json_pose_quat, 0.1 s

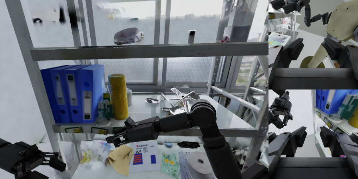R 494 102 70, 33 82 -47, 92 -40 -5, 36. L 363 269 37, -25 -95 -19, -92 17 36, 54. Base. Camera 106 1 403, 95 3 -32, 2 -100 -2
{"right": {"position": [0.494, 0.102, 0.070], "rotation": [0.302, -0.723, -0.458, -0.419], "gripper": 0.036}, "left": {"position": [0.363, 0.269, 0.037], "rotation": [0.567, 0.577, -0.513, 0.286], "gripper": 0.054}, "base": [0.000, 0.000, 0.000]}

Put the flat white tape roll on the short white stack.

{"right": {"position": [0.493, 0.102, 0.070], "rotation": [0.303, -0.723, -0.459, -0.419], "gripper": 0.035}, "left": {"gripper": 0.055}, "base": [0.009, 0.005, 0.003]}
